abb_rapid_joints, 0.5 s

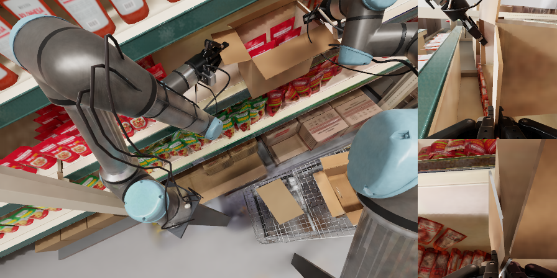R joints 106 -45 67 -158 -70 -21, 817 128 235, 56 52 -65, -70 71 -4, 6. L joints 82 -66 137 -242 -97 -88, 584 358 259, 95 -26 -15, -14 6 -99, 4. Camera 79 26 771, 27 37 -89, 45 -86 -23
T_ROB_R: MoveAbsJ [106.0,-45.2,67.0,-158.4,-69.9,-21.0], vmax, fine, tool0;
T_ROB_R: g_MoveTo 6.4;
T_ROB_L: MoveAbsJ [81.8,-66.1,137.3,-242.3,-96.8,-87.6], vmax, fine, tool0;
T_ROB_L: g_MoveTo 4.4;

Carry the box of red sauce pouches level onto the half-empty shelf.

T_ROB_R: MoveAbsJ [107.9,-40.7,58.9,-155.2,-71.3,-19.7], vmax, fine, tool0;
T_ROB_R: g_MoveTo 0.2;
T_ROB_L: MoveAbsJ [87.3,-63.7,133.1,-240.8,-102.2,-87.2], vmax, fine, tool0;
T_ROB_L: g_MoveTo 0.0;
